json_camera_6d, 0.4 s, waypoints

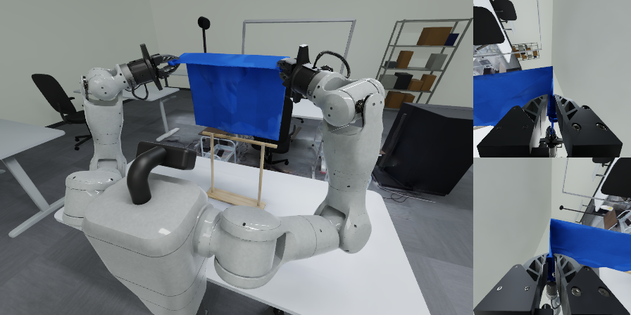R 123 -267 566, -45 -61 65, 9 69 72, 9. L -213 -345 689, 84 -44 30, -11 -69 -72, 9. Camera 773, 0 -85 -53
{"right": {"position": [0.123, -0.267, 0.566], "rotation": [0.887, -0.383, 0.258, 0.090, 0.692, 0.716], "gripper": 0.009}, "left": {"position": [-0.213, -0.345, 0.689], "rotation": [-0.527, -0.572, 0.629, -0.106, -0.690, -0.716], "gripper": 0.009}}

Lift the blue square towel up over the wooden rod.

{"right": {"position": [0.112, -0.240, 0.557], "rotation": [0.896, -0.361, 0.257, 0.089, 0.714, 0.694], "gripper": 0.000}, "left": {"position": [-0.222, -0.321, 0.684], "rotation": [-0.516, -0.563, 0.645, -0.091, -0.713, -0.695], "gripper": 0.000}}
